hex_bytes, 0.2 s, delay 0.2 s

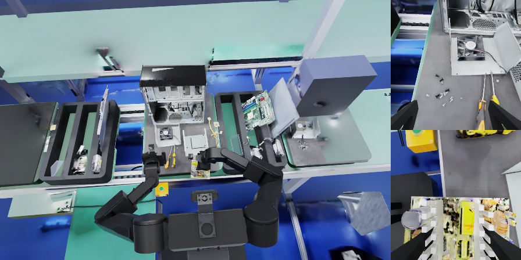R -4 1286 507, -47 88 1, 3 1 100, 48. L -243 1215 553, -6 58 82, 100 0 8, 79. Camera 1345, -1 87 50, 100 1 0

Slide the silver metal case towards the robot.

81280381A800800800F38800800800800800800328
